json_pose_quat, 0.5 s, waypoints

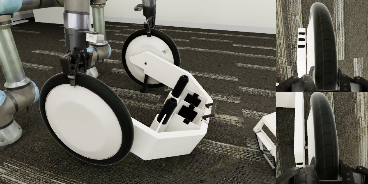R 478 -375 393, -1 -20 -98, -4 -98 20, 45. L 510 346 393, 1 21 -98, 4 98 21, 46. Camera 888 -900 707, -30 82 -49, 94 35 0
{"right": {"position": [0.478, -0.375, 0.393], "rotation": [0.100, 0.995, -0.020, -0.004], "gripper": 0.045}, "left": {"position": [0.510, 0.346, 0.393], "rotation": [0.005, 0.020, 0.994, 0.106], "gripper": 0.046}}

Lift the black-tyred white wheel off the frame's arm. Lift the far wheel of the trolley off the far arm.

{"right": {"position": [0.477, -0.387, 0.396], "rotation": [0.103, 0.995, -0.020, 0.000], "gripper": 0.006}, "left": {"position": [0.510, 0.345, 0.393], "gripper": 0.006}}
